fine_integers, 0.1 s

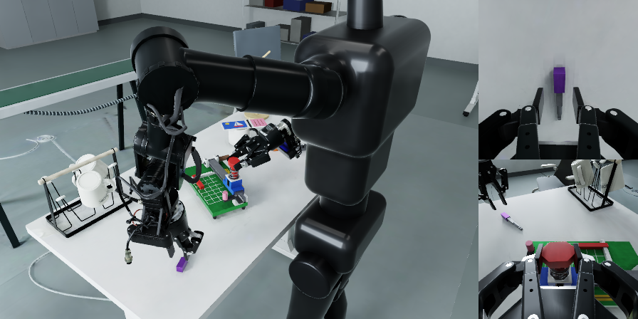R 301 59 131, 41 81 -41, 89 -45 1, 43. L 234 371 58, 8 -20 -98, 93 37 0, 37. Camera -257 801 704, 50 -69 -52, -81 -59 0
30086,5915,13118,-19124,-11830,-12443,4323,23388,37061,5762,16602,24454,-1735,3681

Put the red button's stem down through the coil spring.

30055,6144,12808,-18996,-11789,-12518,3872,23388,37063,5763,16592,24463,-1727,3574
